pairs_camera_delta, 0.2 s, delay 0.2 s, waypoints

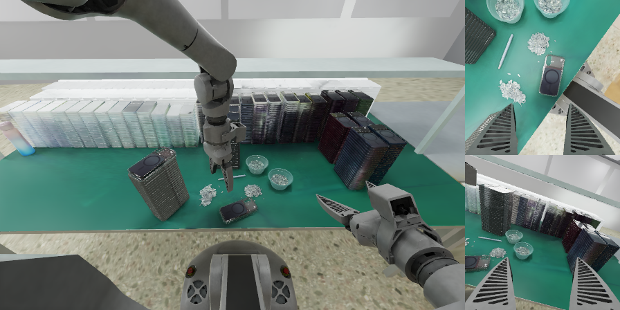R 298 101 506, 3 -26 96, 95 -29 -11, 119. L -41 89 681, 1 78 62, 57 51 -64, 100. Base. Camera 688, 0 -78 -63

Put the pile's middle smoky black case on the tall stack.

R: position x=+0 y=+0 z=+0 | L: position x=+6 y=+13 z=+11 grip=+1 | base forward=-1 left=+0 turn_left=+0.0
